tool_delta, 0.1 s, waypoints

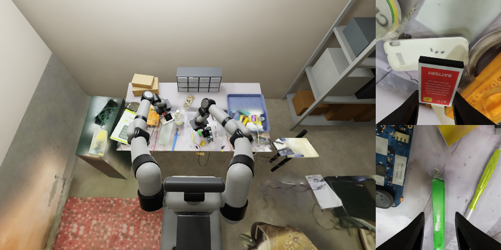R 54 1166 584, -1 100 -3, -91 -2 -42, 33. L -169 1143 695, 2 100 8, -89 5 -45, 36. Camera 1205, -1 89 46, 100 1 0

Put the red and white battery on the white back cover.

R496499497501498499501 L503497503500500501489
